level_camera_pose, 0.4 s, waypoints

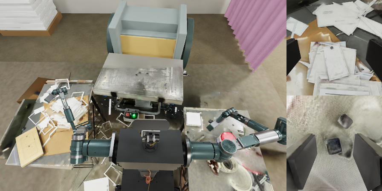R 595 1294 479, -1 100 1, 83 0 56, 38. L -844 1139 728, -57 75 35, 52 0 85, 73. Camera 1320, -1 84 54, 100 1 0
R649823370499600501583500556038 L289785432443575535552500585073

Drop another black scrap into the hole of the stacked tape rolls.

R649826370499600501583500556038 L289785432443575535552500585074
